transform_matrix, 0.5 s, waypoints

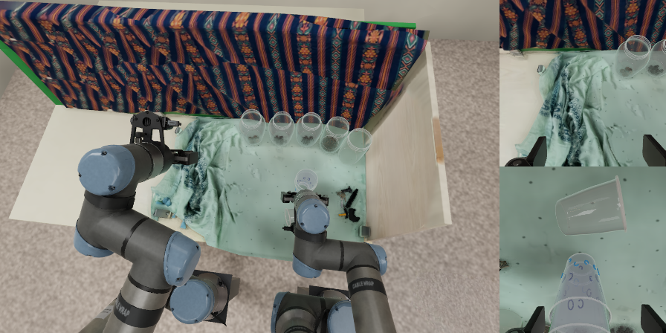R 371 -83 152, 42 1 -91, -2 100 -1, 88. L 371 283 433, 47 1 -88, 1 -100 0, 87. Camera 112 12 1097, 34 10 -93, 12 -99 -6
right matrix: -0.907 -0.024 0.419 0.371 -0.024 1.000 0.005 -0.083 -0.419 -0.005 -0.908 0.152; gripper: 0.088
left matrix: 0.881 0.014 0.473 0.371 0.010 -1.000 0.011 0.283 0.474 -0.005 -0.881 0.433; gripper: 0.087

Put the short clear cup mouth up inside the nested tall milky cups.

right matrix: -0.717 0.607 0.341 0.338 0.492 0.789 -0.369 -0.057 -0.493 -0.096 -0.865 0.126; gripper: 0.087
left gripper: 0.088
